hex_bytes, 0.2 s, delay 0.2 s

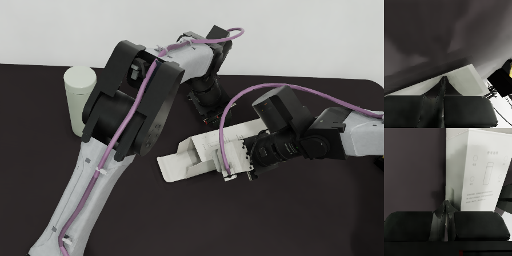R 220 646 416, -46 87 19, -39 -39 84, 0. L 191 654 505, 47 88 5, 81 -45 37, 0. Camera 687, 13 79 60, 99 -17 0

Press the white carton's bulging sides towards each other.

7FA7FB801800800800FFF7E98027FF800800800FFF
